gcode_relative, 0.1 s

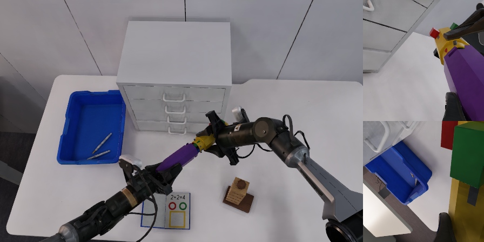R 322 -30 268, 19 66 -73, -68 -44 -58, 44. L 236 63 291, 66 -72 -21, -44 -60 67, 44. Camera 1 7 1014, 46 4 -89, 2 -100 -4

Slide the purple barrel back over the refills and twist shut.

T1 G91 G1 X0.0 Y0.0 Z0.0 A0.0 B0.0 C0.0 S0.0
T2 G91 G1 X0.3 Y-0.5 Z-0.6 A0.0 B0.0 C0.0 S0.0
